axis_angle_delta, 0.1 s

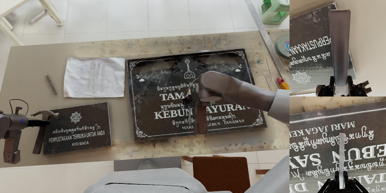R 322 -218 58, 1 0 -100, 11 99 0, 9. L 282 437 71, 13 -4 -99, 21 98 -1, 28. Camera 156 -17 855, 26 0 -96, -6 -100 -2

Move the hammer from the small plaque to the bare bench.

right position: -1.4 -1.9 0.1; rotation: -0.01 0.00 -1.00 6.5; gripper: 0.0
left position: -0.3 3.7 0.0; rotation: 0.12 -0.01 0.99 3.6; gripper: 0.0
